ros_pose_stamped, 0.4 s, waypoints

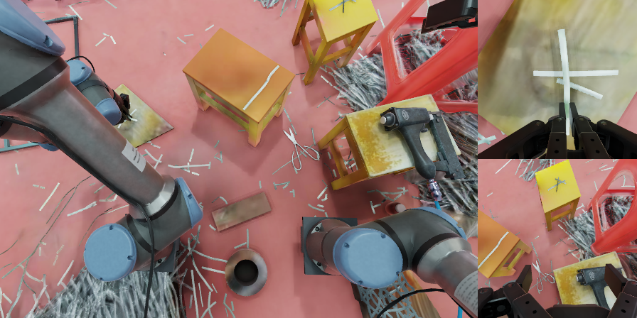R 377 -338 615, 48 -2 -88, -1 -100 2, 88. L 458 457 49, 0 -1 -100, 96 -28 0, 7. Camera 80 -9 940, 23 2 -97, 2 -100 -2
right_pose: {position: {x: 0.3766, y: -0.3376, z: 0.6149}, orientation: {x: 0.968, y: -0.001, z: 0.249, w: 0.012}}
right_gripper: {position: 0.0876}
left_pose: {position: {x: 0.4580, y: 0.4567, z: 0.0494}, orientation: {x: 0.800, y: 0.599, z: -0.003, w: 0.002}}
left_gripper: {position: 0.0072}

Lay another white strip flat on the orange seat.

left_pose: {position: {x: 0.4883, y: 0.3795, z: 0.1716}, orientation: {x: 0.906, y: 0.422, z: -0.002, w: 0.000}}
left_gripper: {position: 0.0067}
